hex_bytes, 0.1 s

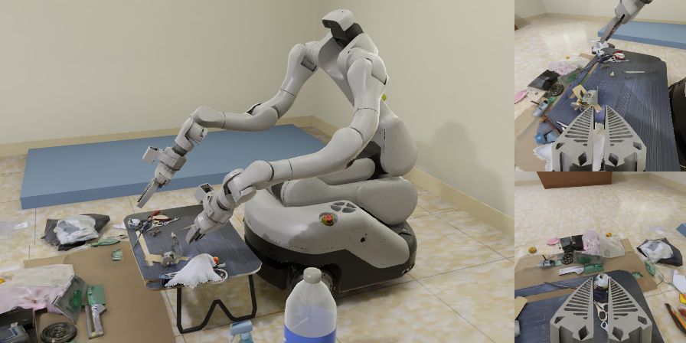R -434 769 1775, -60 79 -11, -17 1 99, 32. L -210 786 1511, -48 75 47, 72 2 70, 24. Base. Camera 872, 0 34 94, 100 0 0

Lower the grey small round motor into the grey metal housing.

80380581A800800800B8D80B7FD8307FB80D80BCE2800800800
